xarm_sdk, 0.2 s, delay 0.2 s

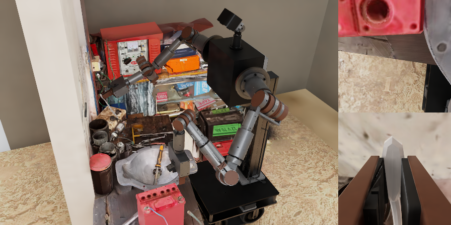R 647 -228 328, 90 -6 -43, -10 -99 -6, 8. L 454 452 259, 0 1 -100, 0 -100 -1, 72. Camera 871 1475 1358, -28 -78 -56, -94 34 0
right.set_servo_cartesian([646.9, -228.4, 328.3, -171.6, -64.0, -13.1])
right.set_gripper_position(92)
left.set_servo_cartesian([454.3, 452.2, 258.6, -179.4, 0.2, 0.1])
left.set_gripper_position(850)

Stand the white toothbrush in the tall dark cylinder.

right.set_servo_cartesian([697.3, -191.7, 381.2, -173.7, -77.2, -7.4])
right.set_gripper_position(0)
left.set_servo_cartesian([454.4, 452.4, 258.6, -179.4, 0.2, 0.2])
